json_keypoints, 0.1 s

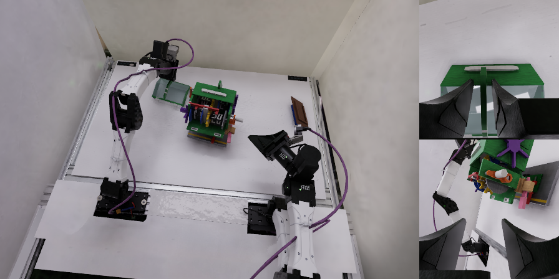R 215 -186 244, 78 61 -10, 20 -40 -90, 56. L 622 206 82, 66 -17 -73, -24 -97 0, 30. Camera -161 -50 922, 47 3 -88, 10 -99 2
{"right": {"points": [121.0, -259.2, 256.2, 207.6, -170.6, 278.3, 222.6, -200.9, 210.1]}, "left": {"points": [542.4, 225.8, 169.3, 616.3, 181.8, 82.0, 628.0, 230.0, 81.8]}}

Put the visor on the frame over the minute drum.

{"right": {"points": [121.0, -259.2, 256.2, 207.6, -170.6, 278.3, 222.7, -200.8, 210.3]}, "left": {"points": [547.1, 222.4, 164.0, 620.8, 178.3, 76.6, 632.6, 226.9, 76.3]}}
